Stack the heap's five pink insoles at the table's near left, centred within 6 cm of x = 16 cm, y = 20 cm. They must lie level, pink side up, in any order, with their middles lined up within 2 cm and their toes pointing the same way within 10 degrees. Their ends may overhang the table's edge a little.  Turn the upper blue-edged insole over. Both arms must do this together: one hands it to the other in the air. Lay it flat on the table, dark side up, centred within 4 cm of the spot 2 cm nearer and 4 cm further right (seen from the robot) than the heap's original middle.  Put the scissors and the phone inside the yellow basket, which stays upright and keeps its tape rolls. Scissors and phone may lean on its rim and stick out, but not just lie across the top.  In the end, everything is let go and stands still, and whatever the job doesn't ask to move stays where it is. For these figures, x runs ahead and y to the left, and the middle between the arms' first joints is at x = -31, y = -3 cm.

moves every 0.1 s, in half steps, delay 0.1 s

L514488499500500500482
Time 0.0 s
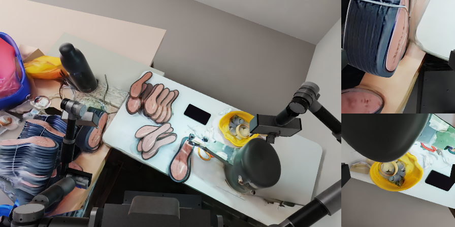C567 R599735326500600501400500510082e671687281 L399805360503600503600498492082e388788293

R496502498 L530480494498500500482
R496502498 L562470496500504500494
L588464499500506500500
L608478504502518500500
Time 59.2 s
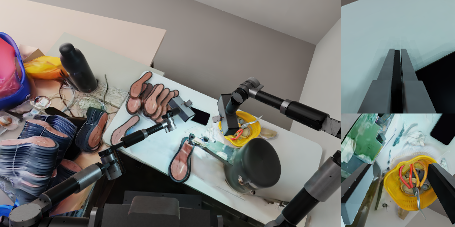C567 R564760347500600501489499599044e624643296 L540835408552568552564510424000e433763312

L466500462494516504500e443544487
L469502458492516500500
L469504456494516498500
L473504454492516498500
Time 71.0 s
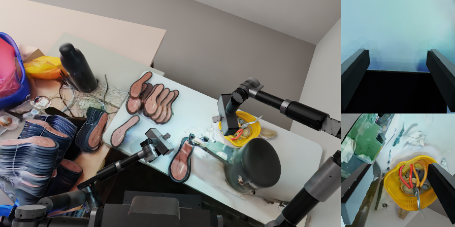C567 R564760347500600501489499599044e624643296 L503836348536588531565500424046e405796279

L467504454
L470502462
L474504463e489516445
L476504465500500498500e496516440
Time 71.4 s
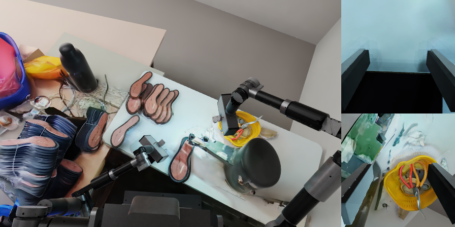C567 R564760347500600501489499599044e624643296 L496837340535588532565501424046e400800270

L487486477
L496466492
L487460491502516498500
L475464481504532496500e462500498
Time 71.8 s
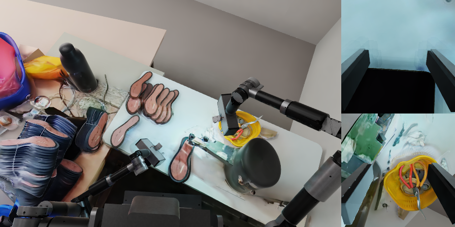C567 R564760347500600501489499599044e624643296 L494831335539587529562499421046e398801265

L471472486504528496500e467502492
L477482487502520496500
L488492493502510500500
L496498500
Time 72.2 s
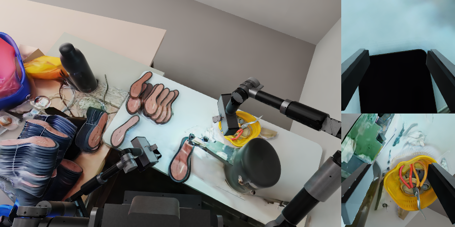C567 R564760347500600501489499599044e624643296 L488828333544586525549500413046e393801265

hold
hold
L494500498502508494512
L488500495503516488512
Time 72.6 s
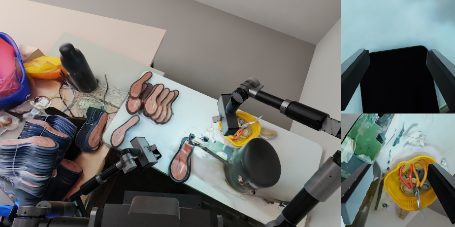C567 R564760347500600501489499599044e624643296 L489827332547585524546500411055e388801264

L472502494507524482500
L465500490511534475500
L457500487510540473500
L451502485512544469500
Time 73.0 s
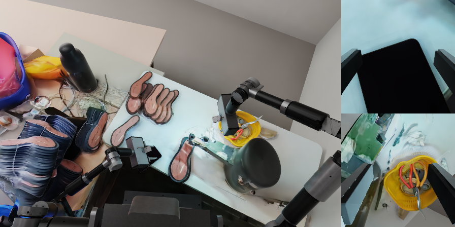C567 R564760347500600501489499599044e624643296 L483826330567573514521500402058e370797264

L449504485512544469500
L451504483510542469500
L441504479527536474500
L430508470543528479500
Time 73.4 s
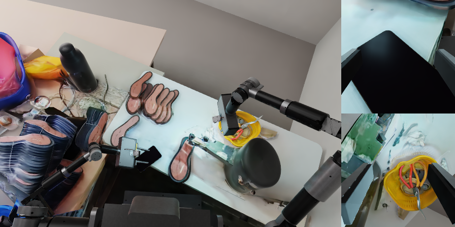C567 R564760347500600501489499599044e624643296 L473825327584554500491514401058e347787263

L427512458545524481500
L431516454545524481500
L452520465549520485500
L471522476551514489500
